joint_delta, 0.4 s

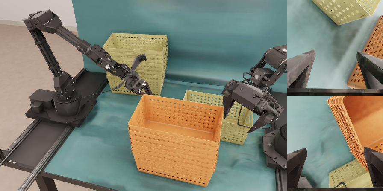R joints 43 -21 17 -5 78 -22, -189 -236 289, -12 26 -96, 43 89 19, 70. L joints 5 -15 51 -6 3 -32, 37 90 150, 6 -77 -63, -73 -47 49, 51. Camera -789 -166 807, 75 26 -60, 30 -95 -4

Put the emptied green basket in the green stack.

R554648349460581492499 L523560374565639372493
